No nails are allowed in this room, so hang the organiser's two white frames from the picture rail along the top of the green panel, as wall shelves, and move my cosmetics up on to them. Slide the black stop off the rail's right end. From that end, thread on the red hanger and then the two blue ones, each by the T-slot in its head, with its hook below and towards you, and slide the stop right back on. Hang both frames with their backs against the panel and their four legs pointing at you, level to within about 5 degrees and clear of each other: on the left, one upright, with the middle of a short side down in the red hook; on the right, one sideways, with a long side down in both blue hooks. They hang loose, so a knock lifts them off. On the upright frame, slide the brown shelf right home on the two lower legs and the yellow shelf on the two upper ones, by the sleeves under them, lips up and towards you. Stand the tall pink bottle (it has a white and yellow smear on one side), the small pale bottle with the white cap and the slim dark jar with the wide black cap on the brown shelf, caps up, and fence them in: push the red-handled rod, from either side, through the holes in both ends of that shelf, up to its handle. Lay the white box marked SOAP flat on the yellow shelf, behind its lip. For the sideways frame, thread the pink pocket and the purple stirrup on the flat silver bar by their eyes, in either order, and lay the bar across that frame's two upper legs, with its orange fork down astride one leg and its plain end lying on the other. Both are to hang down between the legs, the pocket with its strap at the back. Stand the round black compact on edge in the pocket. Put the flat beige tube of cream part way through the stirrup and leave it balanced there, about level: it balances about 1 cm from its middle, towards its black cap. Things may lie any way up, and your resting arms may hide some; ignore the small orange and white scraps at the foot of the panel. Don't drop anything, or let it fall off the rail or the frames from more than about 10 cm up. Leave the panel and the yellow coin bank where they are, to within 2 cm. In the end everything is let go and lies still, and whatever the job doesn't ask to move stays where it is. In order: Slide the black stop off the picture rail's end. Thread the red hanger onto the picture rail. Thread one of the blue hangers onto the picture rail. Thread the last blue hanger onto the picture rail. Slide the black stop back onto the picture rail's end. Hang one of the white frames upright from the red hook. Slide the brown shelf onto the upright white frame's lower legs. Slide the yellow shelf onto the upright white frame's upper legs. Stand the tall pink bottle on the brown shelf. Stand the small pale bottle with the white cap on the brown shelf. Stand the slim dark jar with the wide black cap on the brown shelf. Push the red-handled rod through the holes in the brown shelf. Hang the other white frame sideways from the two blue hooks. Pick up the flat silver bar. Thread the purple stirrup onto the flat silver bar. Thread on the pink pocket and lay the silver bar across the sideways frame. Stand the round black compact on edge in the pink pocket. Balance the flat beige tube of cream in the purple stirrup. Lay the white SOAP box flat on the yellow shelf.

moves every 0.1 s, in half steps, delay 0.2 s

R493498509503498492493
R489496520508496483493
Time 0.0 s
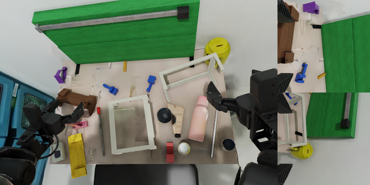C568 R536638307484558580598498521108e524626182 L390679310515561578598499482108e373625176

R473494538516492466486
R463496551520490451489
R443502556519484447486e576468498
R441502558519482445490e588472522
R444502560520484441487
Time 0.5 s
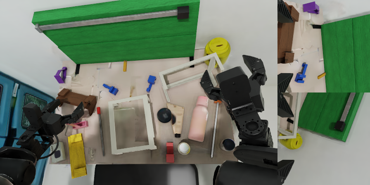C568 R532635317498549587592466521094e529623180 L390679310515561578598499482108e373625176

R444498564522484440490
R440496567523482442486
R445492568522484440490
R447492568522486440486
R449492567524486440490
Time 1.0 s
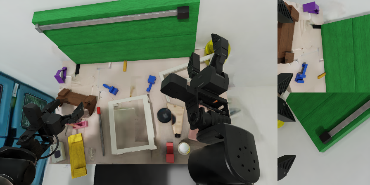C568 R521632334509528596557420518076e546619193 L390679310515561578598499482108e373625176

R452492565523486442490
R454492563521486447494
R466492549517490461500
R478498533511494474500
R488498516506498487500
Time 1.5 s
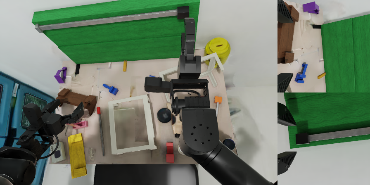C568 R508629351505502600506400502061e550620213 L390679310515561578598499482108e373625176

R495500505
hold
hold
hold
R501500506502498500500
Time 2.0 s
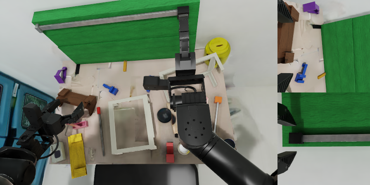C568 R507629352504499600500400499061e549620217 L390679310515561578598499482108e373625176

R502500514504498501500
R504500528504500503500
R503500538504500503500
R503498538
R505498534
R501498522
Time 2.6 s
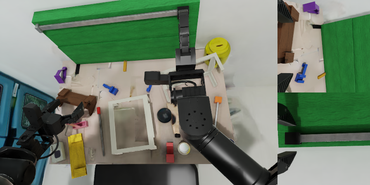C568 R507629359503496600502400496061e547621221 L390679310515561578598499482108e373625176

R502500512
R499502506500500502482
R499500504500500502482
R500500502500500500460
R500500502498500500460
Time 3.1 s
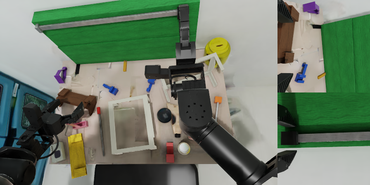C568 R507629362503495600502400495053e545621223 L390679310515561578598499482108e373625176

R500500502498500500462
R500498502500500500470
R500498500500500500470
R500498500500500500470
R506498501
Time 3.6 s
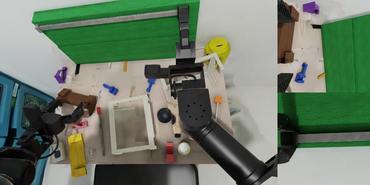C568 R507629362503496600502400496031e546621223 L390679310515561578598499482108e373625176

R512498500
R528498500
R540498501
R548498496
R550498493498500498490
R532502471489496495490
R518506451483492492490
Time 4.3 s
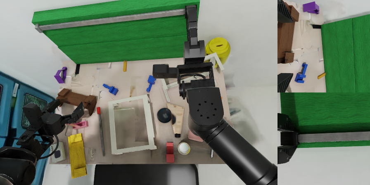C568 R516629362503496600502400496031e552616220 L390679310515561578598499482108e373625176

R499516421468486488490
R493522400457482484490
R481530392451478480490
R480542394444476477490
R478554408442474477490
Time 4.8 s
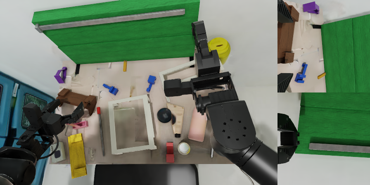C568 R517633345494523597491403523031e566602213 L390679310515561578598499482108e373625176

R477560422444474475490
R480574438444474475490
R477582453444476477490
R486592470447478479490
R481598482449478481490
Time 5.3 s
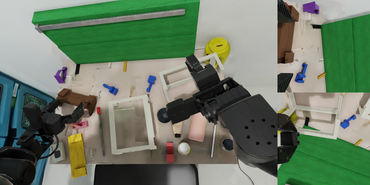C568 R512655321486577563460438567031e575583218 L390679310515561578598499482108e373625176

R487608492451480480490
R483612496453480482490
R488610498457482484490
R488606500462484485490
R492594499470488488490
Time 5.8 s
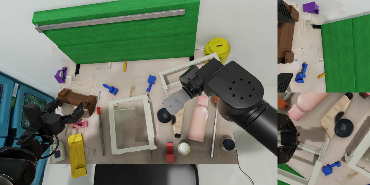C568 R509682315492597523439477576031e564601229 L390679310515561578598499482108e373625176

R496582499479490491490
R500562498487494496490
R500546500494498497490
R500528502
R498516498
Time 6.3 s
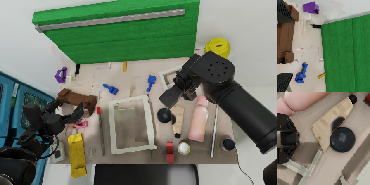C568 R508704315500600501432499573031e551610243 L390679310515561578598499482108e373625176

R500506500
hold
hold
hold
R500502498500500500518
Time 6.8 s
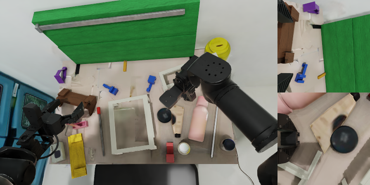C568 R507706315500600501432499573031e549611244 L390679310515561578598499482108e373625176

R500500498500500500518
R500500498500500500516
R500500498498500500507
hold
hold
hold
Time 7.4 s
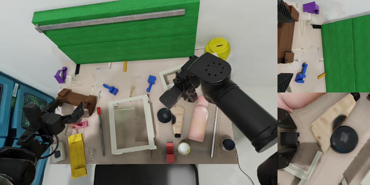C568 R507706315500600501432499573047e549611244 L390679310515561578598499482108e373625176

hold
R500492500
R500484500
R500466502
R502454502
R502448500
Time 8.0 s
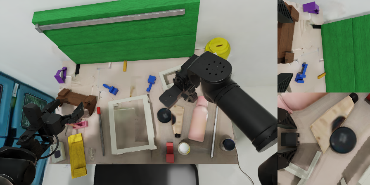C568 R507703314500600500431500573047e550610243 L390679310515561578598499482108e373625176

R504446497
R508444485502498502500
R512444472502496502500
R512450454504482501500
R507456445506468501500
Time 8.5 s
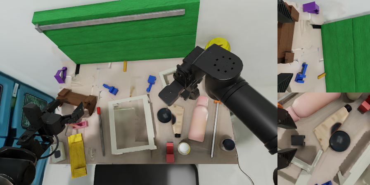C568 R509689311499600501430499572047e557605240 L390679310515561578598499482108e373625176

R500466443506452503500
R493472450509440505500
R492474453508438503500
R488476455506438503500
R484478456506436503500
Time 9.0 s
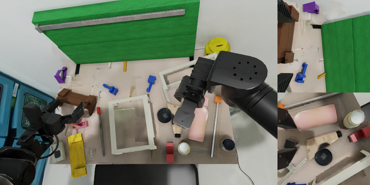C568 R508680299495600506408493539047e566597235 L390679310515561578598499482108e373625176

R484478456506436501500
R477480453504438499500
R475482453504438499500
R472484453502436498500
R472486453501436496500
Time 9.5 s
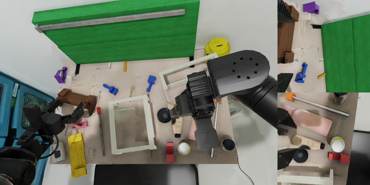C568 R502675285490599505403491476047e566594238 L390679310515561578598499482108e373625176

R468488454499436496500
R472490453499436492500
R470494454498436488500
R470498454496436486500
R472504453496436484496e449474586
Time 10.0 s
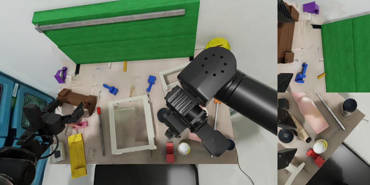C568 R496673272496600499433496426047e558595249 L390679310515561578598499482108e373625176

R476506457495438480500e438466593
R480510458497440476500
R480520456496440472500
R483542450497452476500
R485562448497464480500e404514539
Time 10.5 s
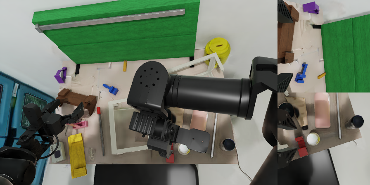C568 R490675260513599496476500403044e544593266 L390679310515561578598499482108e373625176

R493582450496480488500e438536506
R499590466499490496500
R506574471
R505552475e494526483
R501526490e496502501
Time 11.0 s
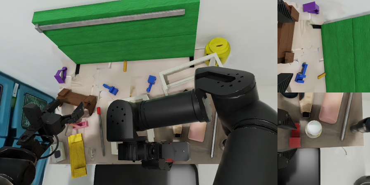C568 R488693251525597500499501400044e527600271 L390679310515561578598499482108e373625176

R500506498
hold
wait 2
R500504500
R500510500
R504520499
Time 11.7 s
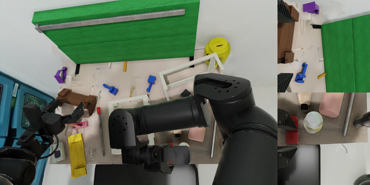C568 R488698249525597499499499400044e526603269 L390679310515561578598499482108e373625176

R506526497500502500500e493492509
R505526495e492484515
R507520507
R504512503
R504508497
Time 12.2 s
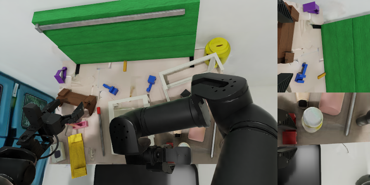C568 R489703249525597499498500400044e526602270 L390679310515561578598499482108e373625176

R502504498e487478520
R502504498e483470526
R503500510504498497460
R503500504502498498460
R500500500500500500467
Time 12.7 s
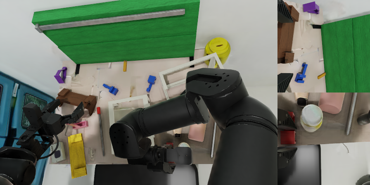C568 R490705249525597499497500400039e524599273 L390679310515561578598499482108e373625176

R500500502500500500470e495486511
R502500502500500500470e495486509
R502500502500500500470
hold
hold
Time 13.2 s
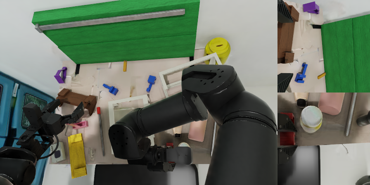C568 R490705249525597499498500400031e523597274 L390679310515561578598499482108e373625176

R500490500 L489492506502504500500
R500478500 L477482509502510500500
R498456502 L448464521504518501500e416486521
R500438502e502446528 L431448529506524501500e395478530
R499428508499506504490e520432528 L416442534508526503500
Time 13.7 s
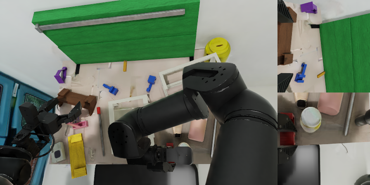C568 R490701249525597499497499400031e524595275 L388677311521560577597498476108e368624177

R502422516495510509490 L419444531508526501500
R501418520488524518490 L435460525506518503500
R497414523483536524490 L454472518504512503500
R496410533482544529490e615432456 L481488509502506500500
R499408536480546531490e611436443 L489494506
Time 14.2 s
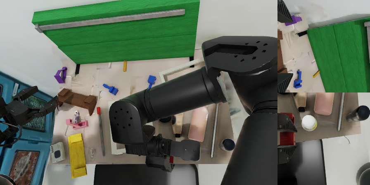C568 R490682249516598487485490402031e535581276 L372665317537556574589500455108e349619185

R502406546480548531490
R504408546478552533490
R507416550478554533490
R511422549478552533490
R511428551478552533490
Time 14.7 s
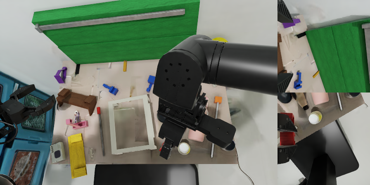C568 R489658257477591466453459422031e562569260 L370664318538556574589501454108e347619186

R513432553478554531490e541478432
R516438556480556531490e534482435
R518440558480556533490
R518446562482556533490
R519452566484556532490
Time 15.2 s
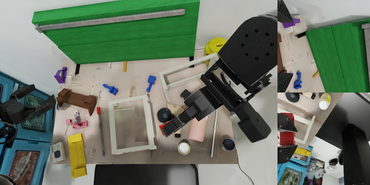C568 R491638271431567473442427464031e574564240 L370663318538556574589501454108e347619186

R522458570486558532490
R524466571486558530490
R526472575490558530490
R527476581492560529490
R530486585494560527490
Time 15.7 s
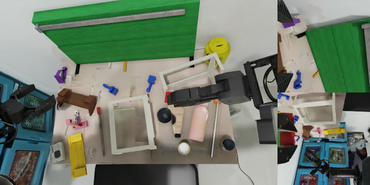C568 R494626288410544505456410497031e578564227 L370663318538556574589501454108e347619186

R528492587497560525490
R527498593501560522490
R525502598503560520490
R524510602506560517490
R522516606510558515490
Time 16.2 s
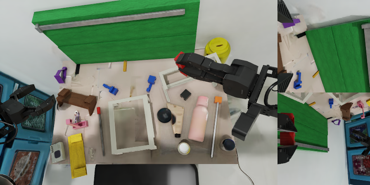C568 R502621315420522555483402514031e580564218 L370663318538556574589501454108e347619186

R517524609512554511490
R515526611513552508490
R510530606513546504490
R507534600512540502490e461578582
R506526576510530501490e463570555
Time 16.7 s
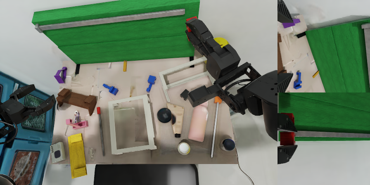C568 R511625349463504593500400505031e576572229 L370663318538556574589501454108e347619186

R507524550506520501490
R503514522502510500490
R501504506
hold
hold
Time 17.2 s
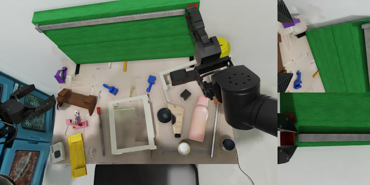C568 R513629360478499597500400499031e570582241 L370663318538556574589501454108e347619186

hold
R498502500
R494504501
R490504501502498502490
R488504500
R488502500
R486502500
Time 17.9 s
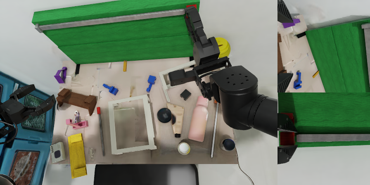C568 R511629360477498597501400498031e570583241 L370663318538556574589501454108e347619186

R484500500
R484500500
R488498500
R490500499
R490500499
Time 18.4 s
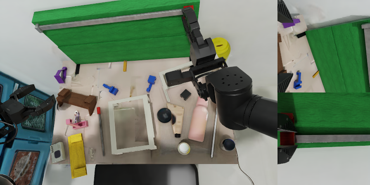C568 R509629361478498597501400498031e569584242 L370663318538556574589501454108e347619186

R490500499
R490500499
R490500499
R490500499
R490500499
R492500499
R492500499
R490500499
R490500499
R492500499
R492500499
R490500499
R498500500
R504500501
R506502501
R512500500
R518500500502502500490
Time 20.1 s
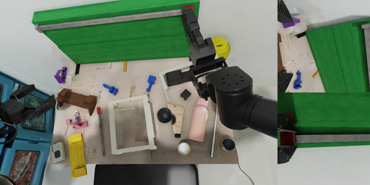C568 R509629361477498597501400498031e569584242 L370663318538556574589501454108e347619186

R518500500
R514500500502500500490
R514500500
R510500501
R508500501
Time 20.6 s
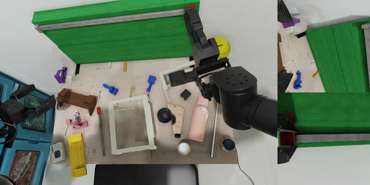C568 R512629360477496597502400497031e570584241 L370663318538556574589501454108e347619186

R506500501
R504500501
R504500501
R504500501
R504500501
R504500501
R504500499
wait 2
R500500500502500500490
R498498500504500497490
R492498499
R488498500502498500490
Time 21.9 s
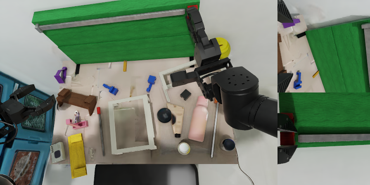C568 R512629360477496597501400496031e570584241 L370663318538556574589501454108e347619186

R484498500
R480498501
R480496501
R478496501
R482496500
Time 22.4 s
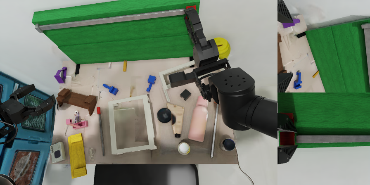C568 R511630360477495597500400495031e569584242 L370663318538556574589501454108e347619186

R486496500
R486496500
R486496500
R486496500
R486496500
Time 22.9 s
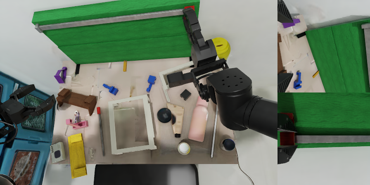C568 R510630360477495597500400494031e569585242 L370663318538556574589501454108e347619186

R486496500
R486496500
R486496500
R486496500
R486496500
R486496500
R486496500
R486496500
R486496500
R494496501502500500490
R500498500
R506498501
R508498501
R512498500
R512496500
R510496501
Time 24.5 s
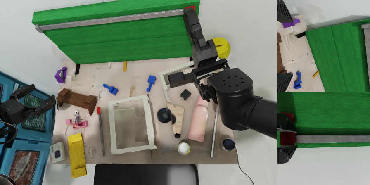C568 R511630360477494597499400494031e569585242 L370663318538556574589501454108e347619186

R506496501500500502490
R506496499
R504496499
hold
hold
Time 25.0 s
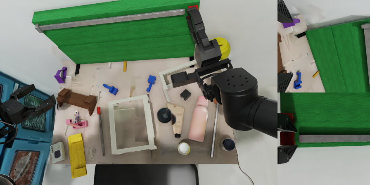C568 R513629360477494597500400494031e570584241 L370663318538556574589501454108e347619186

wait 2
R498500500502500500490
R492500499
R486500500
R486500500
R482498500
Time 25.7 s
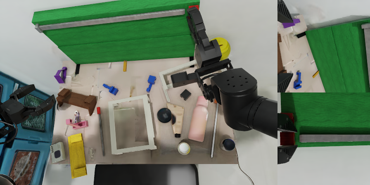C568 R513629360478493597500400493031e569584241 L370663318538556574589501454108e347619186

R482498500
R484498500
R484498500
R484498500
R484498500
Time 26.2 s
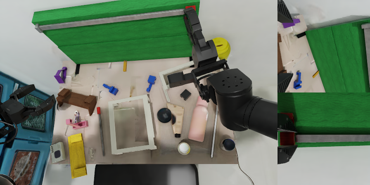C568 R511629360478493597500400493031e569585242 L370663318538556574589501454108e347619186

R486498500
R486498500
R486498500
R486498500
R486498500
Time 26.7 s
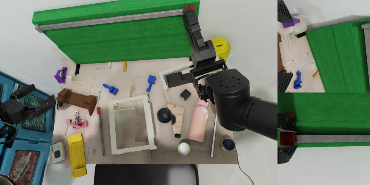C568 R510629360478493597499400493031e568585242 L370663318538556574589501454108e347619186

R486498500
R486498500
R488498500
R488498500
R486498500
R486498500
R488498500
R488498498
R486498500
R494498501
R500500500
R506500501502500500490
R508500503
R512500502
R517498504500500500490
